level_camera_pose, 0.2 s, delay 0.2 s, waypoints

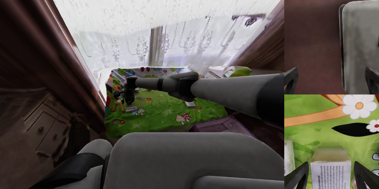R -113 507 413, -17 98 -5, -28 0 96, 60. L -232 833 27, 1 98 21, 100 0 -6, 89. Base. Camera 535, 0 72 69, 100 0 0
R472627353483598495472500596060 L442708257501598521600500494089 B500500500

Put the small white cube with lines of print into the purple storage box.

R472627353483598495472500596050 L442708257501598522600500494090 B500500499
